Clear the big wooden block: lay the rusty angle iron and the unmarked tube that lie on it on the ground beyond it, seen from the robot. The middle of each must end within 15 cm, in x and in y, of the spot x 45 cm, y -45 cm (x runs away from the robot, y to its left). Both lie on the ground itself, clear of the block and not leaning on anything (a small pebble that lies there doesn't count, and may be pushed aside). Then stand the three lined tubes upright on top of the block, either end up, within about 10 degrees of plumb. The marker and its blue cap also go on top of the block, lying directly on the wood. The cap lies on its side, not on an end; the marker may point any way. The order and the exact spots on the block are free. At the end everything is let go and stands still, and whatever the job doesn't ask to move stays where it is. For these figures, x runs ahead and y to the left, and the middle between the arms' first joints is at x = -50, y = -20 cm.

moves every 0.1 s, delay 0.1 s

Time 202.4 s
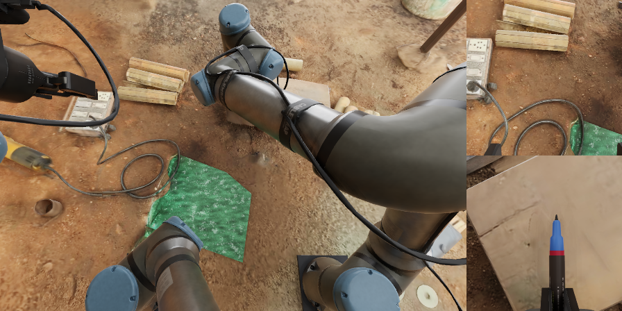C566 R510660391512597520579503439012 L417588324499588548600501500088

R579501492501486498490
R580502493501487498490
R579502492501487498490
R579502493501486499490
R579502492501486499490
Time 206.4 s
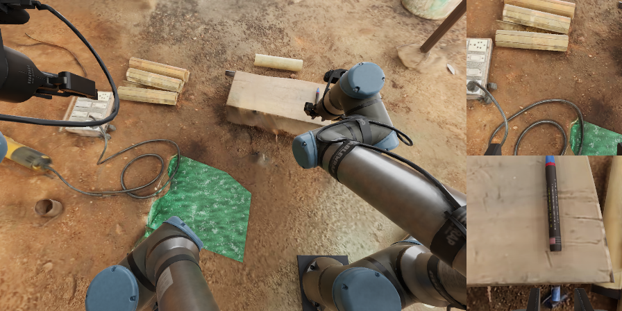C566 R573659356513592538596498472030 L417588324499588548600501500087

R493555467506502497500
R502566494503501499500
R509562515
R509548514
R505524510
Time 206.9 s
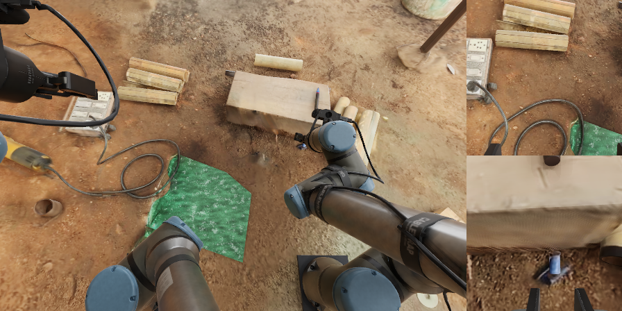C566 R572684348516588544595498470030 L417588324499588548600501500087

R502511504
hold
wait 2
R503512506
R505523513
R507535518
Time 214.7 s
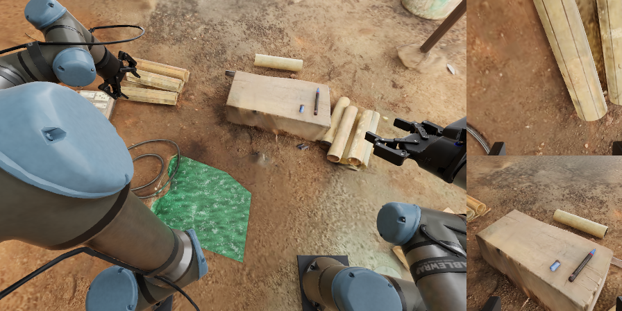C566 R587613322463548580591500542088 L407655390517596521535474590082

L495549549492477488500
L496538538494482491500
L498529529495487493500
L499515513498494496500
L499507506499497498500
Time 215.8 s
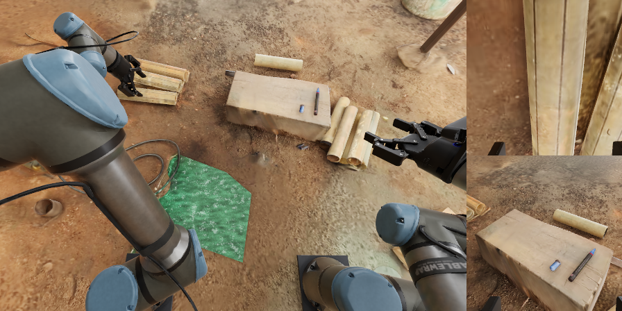C566 R587614322463548579591500542088 L404676407526595518506479598082

L495547511500500501500
L497541509
L498531507
L500518504
L500511503
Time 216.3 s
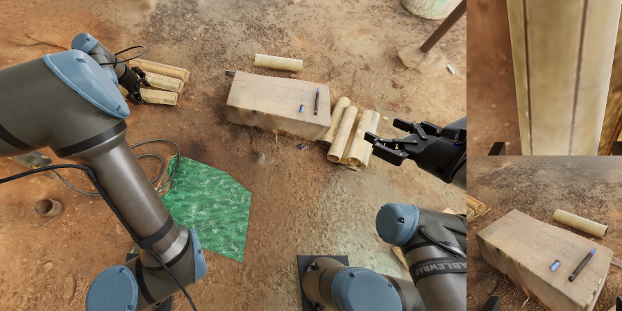C566 R587614322463548579591500542088 L402691410525595519506479598082

L500504501500500500460
L501501501500500500460
L501500500500500500460
L501500500500500500460
L501501500500501500460
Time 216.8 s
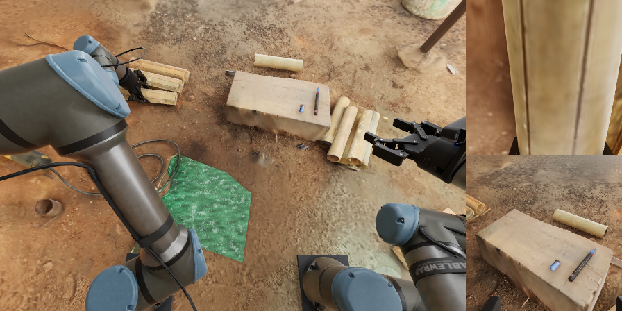C566 R587614322463548579591500542088 L402693411525595519506479598056

L501501500500501500460
L507487498500500500460
L514473496
L522447496505505503490
L525433497511512507490
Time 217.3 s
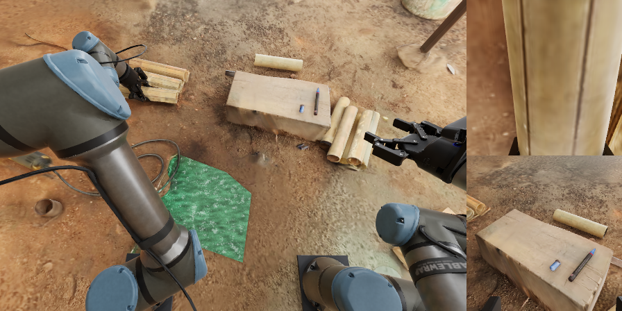C566 R587614322463548579591500542088 L405687410525595519506479598056

L530423498517518510490
L533424498519519511490
L542427498521521512490
L548432496521521513490
L559441495522522513490
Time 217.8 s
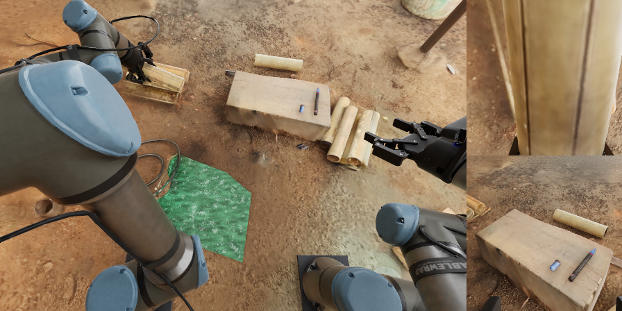C566 R587614322463548579591500542088 L420654409517591538537458583056

L564447494522522513490
L573459493522523513490
L576466492521522513490
L580479491520521513490
L581485491520520512490
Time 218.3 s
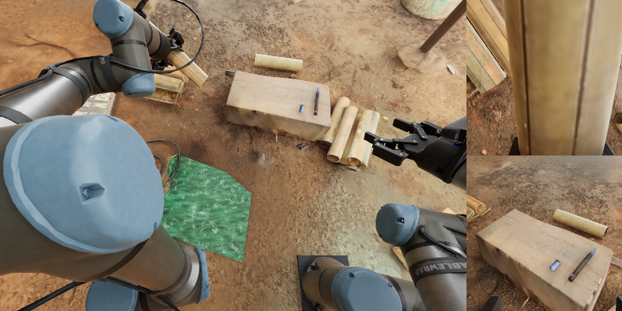C566 R587614322463548579591500542088 L454633407517576563573447544056

L583492490519519511490
L584494490518519511490
L584497490518518511490
L584498490518519511490
L583498490518519511490
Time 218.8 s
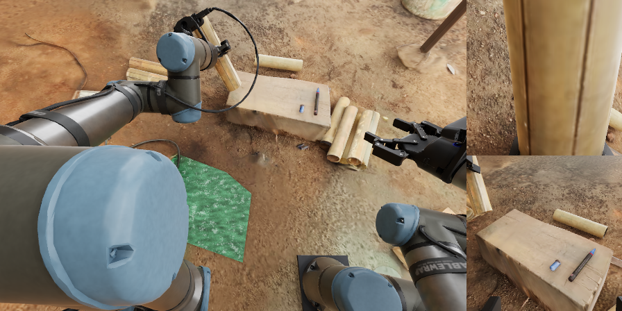C566 R587614322463548579591500542088 L492630403525559577589455505056

L583498490518519511490
L584496490518518511490
L585496490518518511490
L584496490518519511490
L583497490518519511490
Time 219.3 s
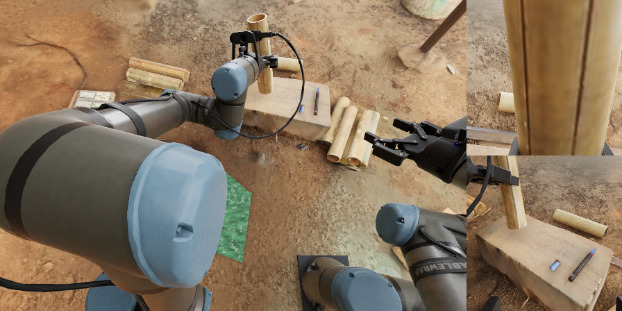C566 R587614322463548579591500542088 L526629400538544581592472472056

L583497490518519511490
L584497490518518511490
L564507492514514509490
L546516494510510506490
L520515497505504503490
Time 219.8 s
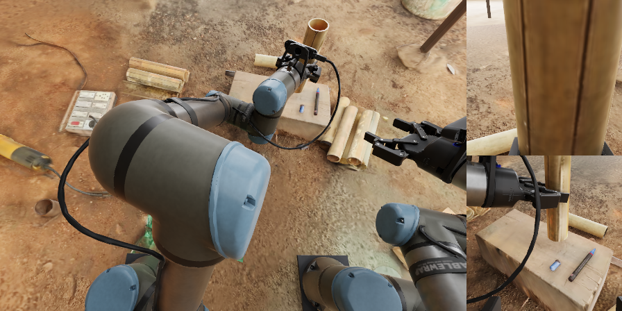C566 R587614322463548579591500542088 L561630396554531578583499444056

L510506499502502501490
hold
hold
hold
hold
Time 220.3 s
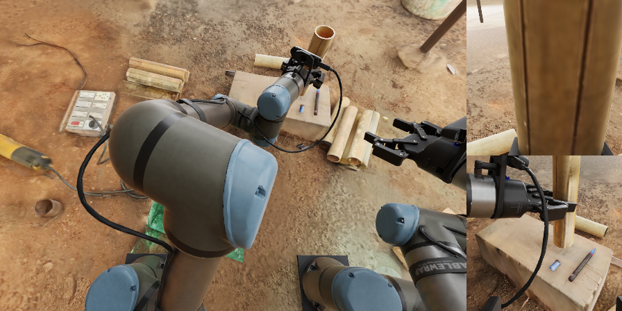C566 R587614322463548579591500542088 L564632396555530578582501442056

L499509501
L499519501
L499522501
L499517500
L500508500
L500505499
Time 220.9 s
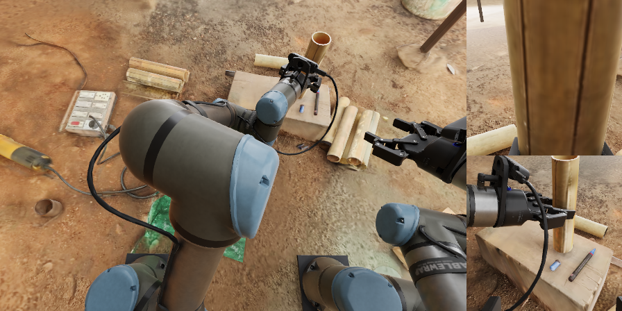C566 R587614322463548579591500542088 L564637396555530578582501442056

L500503500
L500502499
L500502500
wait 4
L500501499500500500526
L499500499500500500526
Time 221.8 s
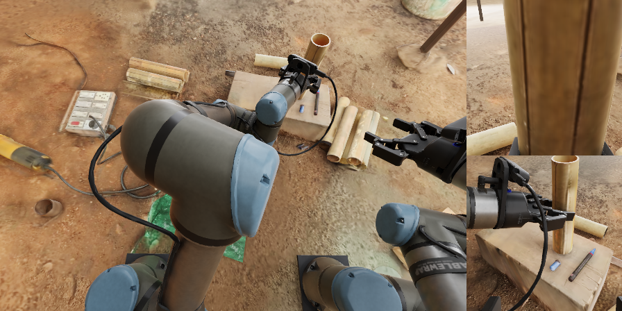C566 R587614322463548579591500542088 L564638396555530578582501442056

L499500499500500500526
L500500499500500500520
L500499499500500500506
hold
hold
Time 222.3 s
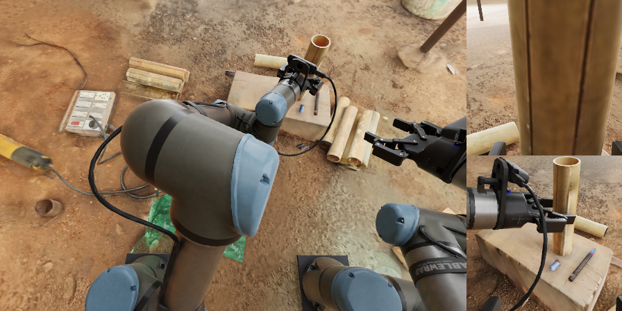C566 R587614322463548579591500542088 L563638396555530578582501442082

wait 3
L492500489
L484500478
L466500461495496496500
L455501454490491492500
L439503458484486488500
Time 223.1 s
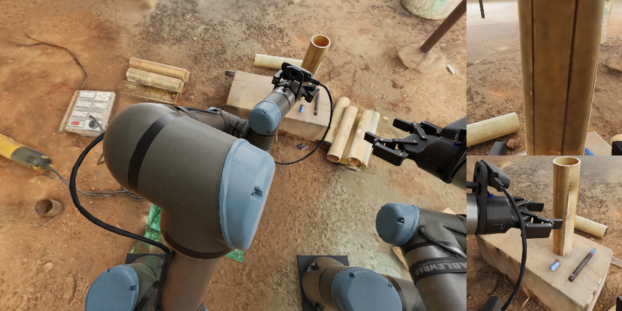C566 R587614322463548579591500542088 L556639386554531578583497444082

L433504468483485487500
L425507489482484486500
L424509502483485486500
L424511518483485487500
L425511522484486488500
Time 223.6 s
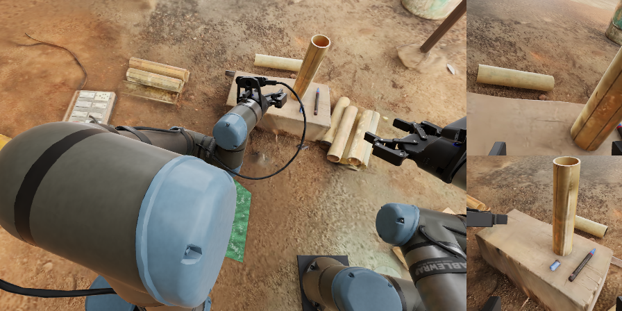C566 R587614322463548579591500542088 L522642377542543580589464472082

L426511524484487488495
L425511524485487488495
L425511524484487488494
L426512525484486489500
L426511525484486488500
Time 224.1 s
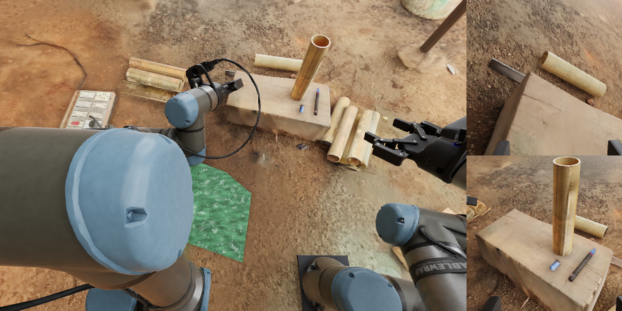C566 R587614322463548579591500542088 L488647387535556575583444502076

L426511525485486488500
L425510525485487488500
L426511524485487489500
L426510524485487488500
L426512524484486488500
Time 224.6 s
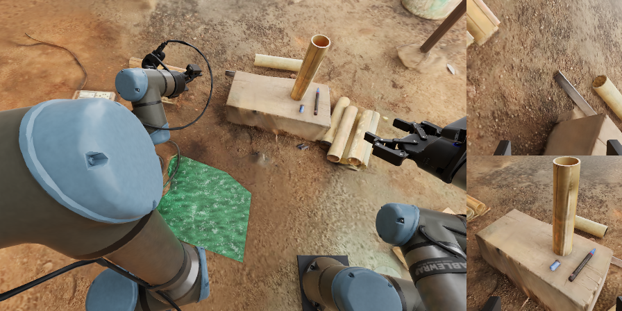C566 R587614322463548579591500542088 L455652397531567568568434533075

L425512525485487488500
L426513525486488489500
L428517527486488489495
L430520529485488489495
L438529533483486488495
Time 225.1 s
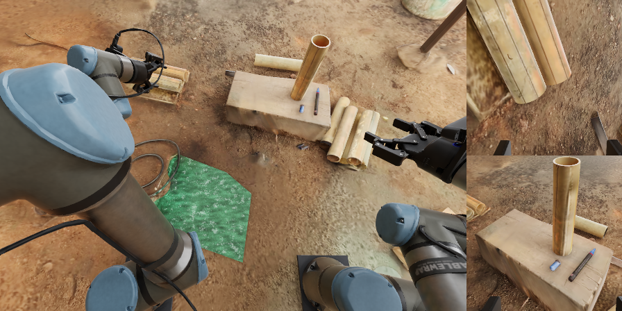C566 R587614322463548579591500542088 L422658408532575558546435560071

L445535535482484487500
L465536531483485488500
L480532524486488490500
L495519512493494494500
L499509505497498497500
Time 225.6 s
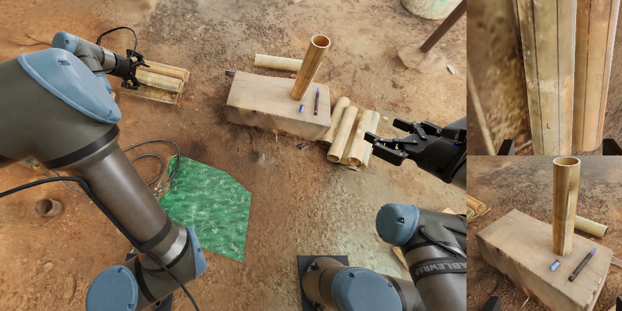C566 R587614322463548579591500542088 L407671420535581547523444580070

hold
hold
hold
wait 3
L500514508502500500500
L501526516503500500500
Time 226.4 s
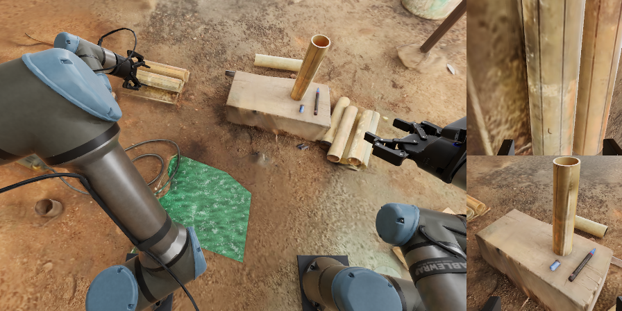C566 R587614322463548579591500542088 L406673421536581547522444580070

L502538524503500500500
L504540527
L503534524
L503525518
L502514510
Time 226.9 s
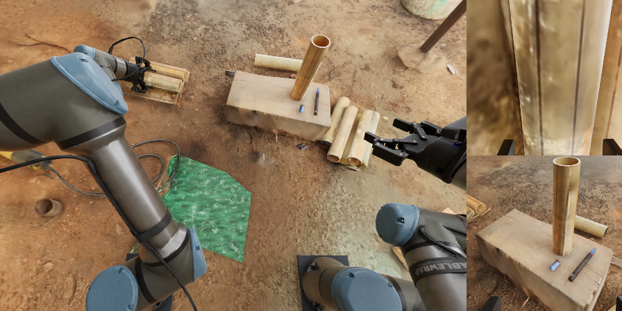C566 R587614322463548579591500542088 L407687431536580549522442579070

L502509506
L501503502500500500460
L501501501500500500460
L501500500500500500460
L502500499500500500460
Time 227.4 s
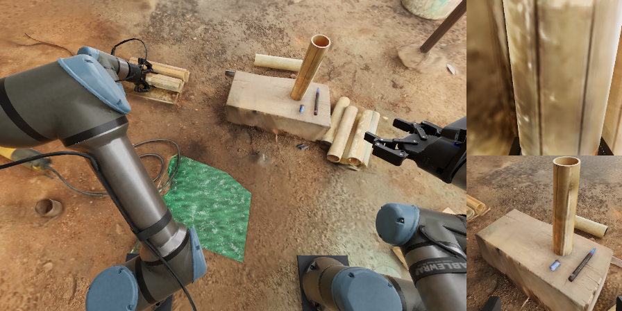C566 R587614322463548579591500542088 L407690433536580549522442578055

L502500499500500500460
L502500499500500500460
hold
hold
hold
